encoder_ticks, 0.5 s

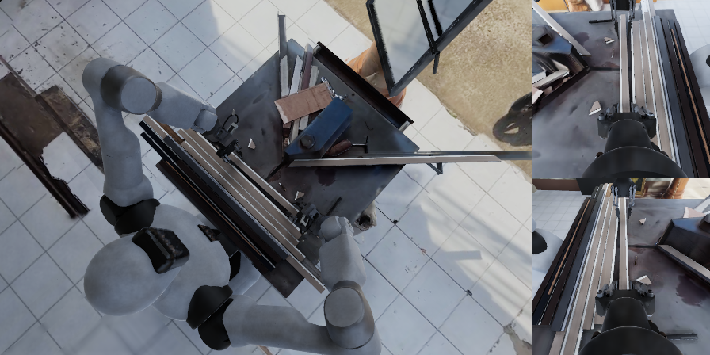R joints -110 -61 44 110 76 9 -34, 374 -100 13, -6 53 -85, 99 11 0, 38. L joints 98 69 -22 -121 -83 -16 19, 346 179 15, 5 -42 -91, -99 -11 0, 38. Camera 222 -126 1219, 13 15 -98, 74 -67 0
800,1356,2552,3294,2908,2155,1662,38,3160,2834,1796,672,1101,1866,2269,38

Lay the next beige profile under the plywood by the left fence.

814,1350,2559,3299,2921,2147,1654,0,3138,2830,1808,670,1104,1863,2285,0
